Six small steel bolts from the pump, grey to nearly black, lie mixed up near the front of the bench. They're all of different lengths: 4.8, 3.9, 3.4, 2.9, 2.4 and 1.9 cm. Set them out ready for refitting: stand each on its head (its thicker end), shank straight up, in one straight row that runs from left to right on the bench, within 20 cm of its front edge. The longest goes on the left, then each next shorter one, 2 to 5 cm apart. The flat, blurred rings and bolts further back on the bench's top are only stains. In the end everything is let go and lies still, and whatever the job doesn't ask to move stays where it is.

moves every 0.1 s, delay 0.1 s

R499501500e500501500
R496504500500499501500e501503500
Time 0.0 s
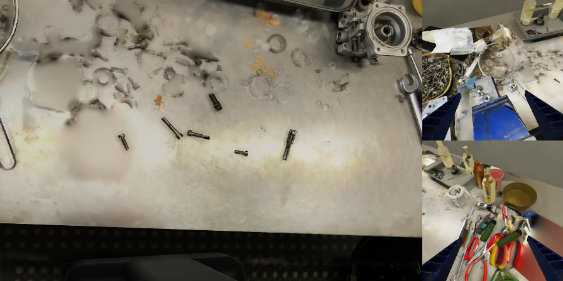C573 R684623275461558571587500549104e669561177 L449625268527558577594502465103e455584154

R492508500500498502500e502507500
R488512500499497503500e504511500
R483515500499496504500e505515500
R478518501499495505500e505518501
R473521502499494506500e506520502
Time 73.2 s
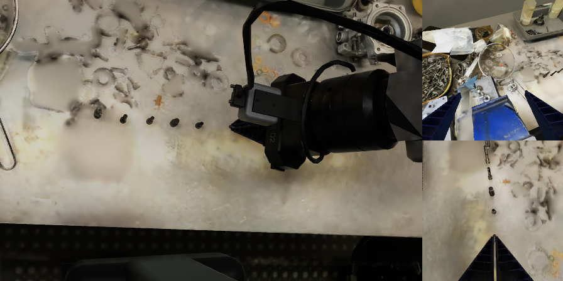C573 R558674271444583502511506599005e650578266 L449625268527558577594502465103e455584154

R498502500502501518496
R499502502503502517496
R500503501502502517496
R501504501502502517496
R502504501503503517496
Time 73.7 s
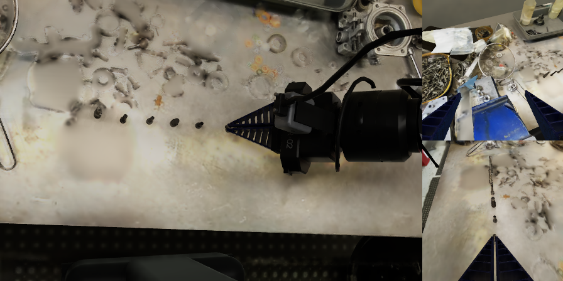C573 R556674272420559506511504599005e661587256 L449625268527558577594502465103e455584154

R501504501503503516496
R501505501503504516496
R500505501504504516496
R501505500503504515496
R500504501504504514496
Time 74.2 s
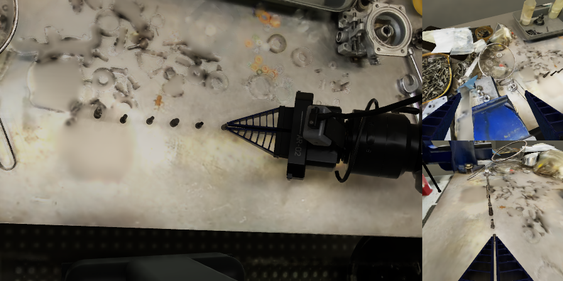C573 R555674273406531515516502599005e664597251 L449625268527558577594502465103e455584154

R501506500502502507496
R501505500
R500503501e503507492
R499503500e503509491
R500502502500501500522
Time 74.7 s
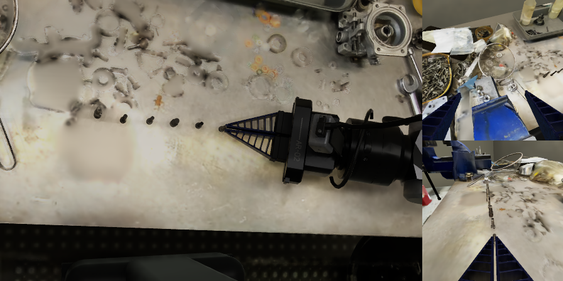C573 R556677272405525517518501598005e664603248 L449625268527558577594502465103e455584154

R500501502500501500522
R500500501500500500515
hold
hold
hold
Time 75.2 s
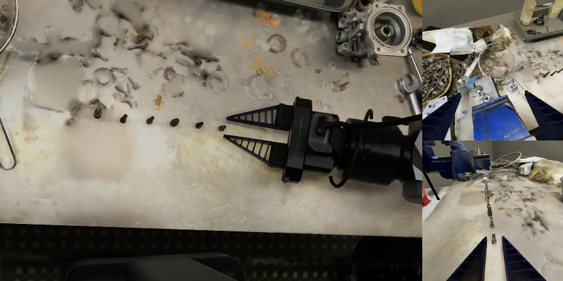C573 R556677273405525517518501598025e664603247 L449625268527558577594502465103e455584154

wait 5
R504494499
R509488499
R511483499
R510480498
R515473496
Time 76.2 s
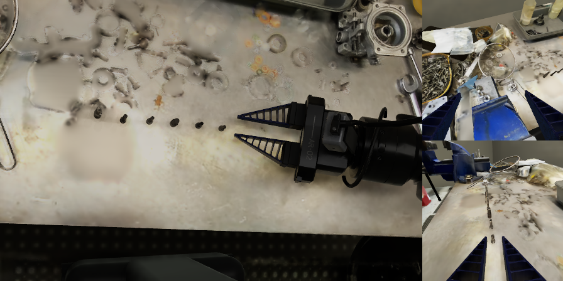C573 R559670272405525517518501598025e667597246 L449625268527558577594502465103e455584154

R522468495
R514480497e511481486
R504494499e505497492
hold
hold
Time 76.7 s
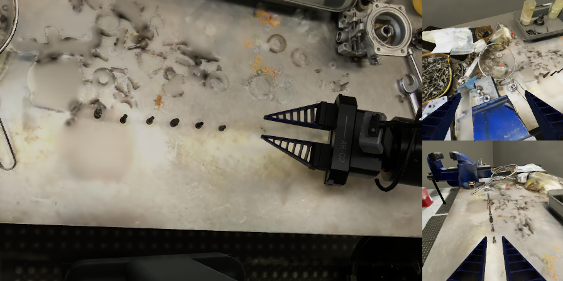C573 R565662271405525517518501598025e671589242 L449625268527558577594502465103e455584154

hold
hold
hold
hold
hold
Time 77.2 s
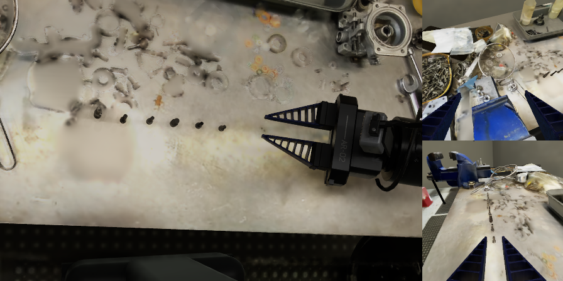C573 R565663271405525517518501598025e671589242 L449625268527558577594502465103e455584154

hold
hold
hold
hold
hold
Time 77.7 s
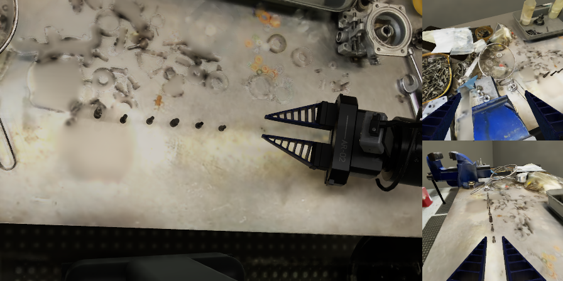C573 R565663271405525517518501598025e671589242 L449625268527558577594502465103e455584154

hold
hold
hold
hold
hold
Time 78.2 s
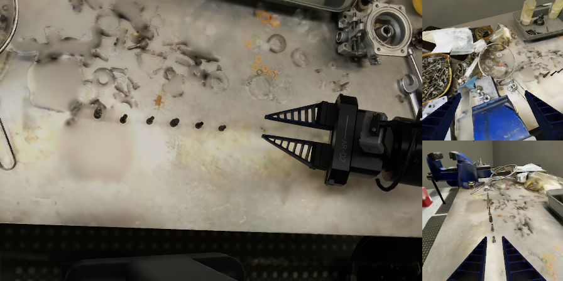C573 R565663271405525517518501598025e671589242 L449625268527558577594502465103e455584154

done
